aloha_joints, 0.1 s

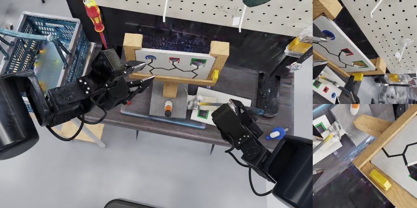R joints -44 -47 74 -114 -45 43 -26, 488 -99 176, 72 30 -62, 65 -62 45, 44. L joints -28 61 -40 -127 55 36 4, 483 129 316, 67 -57 -47, -70 -69 -17, 30. Camera 231 46 857, 32 7 -94, 21 -98 0
[-0.482, 1.071, -0.704, -2.210, 0.953, 0.621, 0.067, 0.28, -0.775, -0.822, 1.291, -1.983, -0.786, 0.753, -0.452, 0.41]

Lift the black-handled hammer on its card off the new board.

[-0.632, 1.054, -0.734, -2.151, 0.929, 0.746, -0.137, 0.28, -0.872, -0.791, 1.359, -1.918, -0.733, 0.849, -0.305, 0.42]
